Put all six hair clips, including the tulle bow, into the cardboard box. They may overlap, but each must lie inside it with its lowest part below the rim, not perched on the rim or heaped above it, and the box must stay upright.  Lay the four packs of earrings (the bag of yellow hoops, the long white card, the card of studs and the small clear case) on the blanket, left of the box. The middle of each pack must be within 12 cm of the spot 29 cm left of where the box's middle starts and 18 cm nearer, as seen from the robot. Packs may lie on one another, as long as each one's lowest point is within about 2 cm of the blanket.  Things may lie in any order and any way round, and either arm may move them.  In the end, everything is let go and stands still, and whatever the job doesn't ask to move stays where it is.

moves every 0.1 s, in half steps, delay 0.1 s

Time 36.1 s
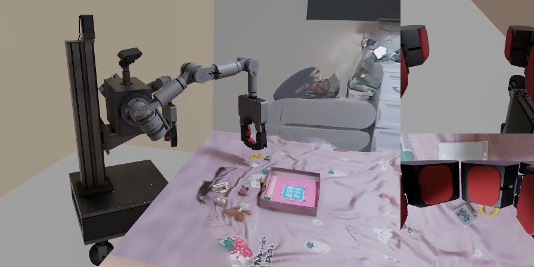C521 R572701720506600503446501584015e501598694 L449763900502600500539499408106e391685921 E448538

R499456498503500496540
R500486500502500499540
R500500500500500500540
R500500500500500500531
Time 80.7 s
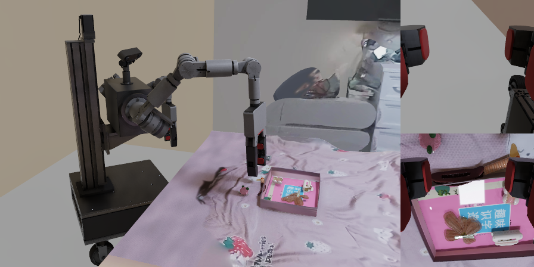C521 R560696645505600498545500589106e487584655 L449763901502600500539499408106e391685921 E448538

R397512471504508512500e440478459
R438508485503504505500e464490474
R477504494e483494489
hold
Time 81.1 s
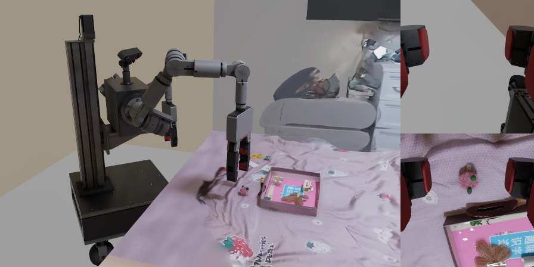C521 R544698639500600499549501587106e478581648 L450763900502600500539499408106e392685921 E448538

hold
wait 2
R507508496501498502480
R515516494501498502480
R517520493500498500505
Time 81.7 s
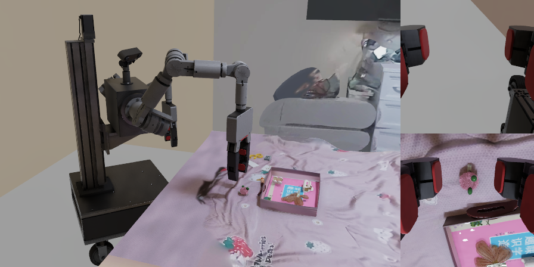C521 R546699639500600500549500587083e478581647 L450763900502600500539499408106e392685921 E448538

R517520493
R513514495
R511516494501498502489
R512522493501496502480
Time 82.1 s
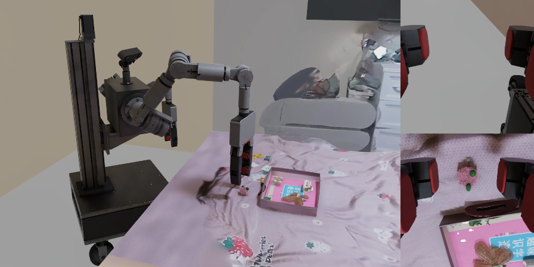C521 R549703638500600500547500588066e482584647 L450763900502600500539499408106e392685921 E448538

R514526493
R513520495500498500511
R509520495
R505524497500500500508
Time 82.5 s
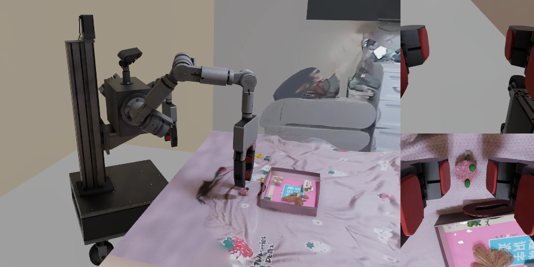C521 R552707637500600500546500589070e486586646 L450763900502600500539499408106e392685921 E448538

R505520497
R502522499
R500526500500500500510
R500522500
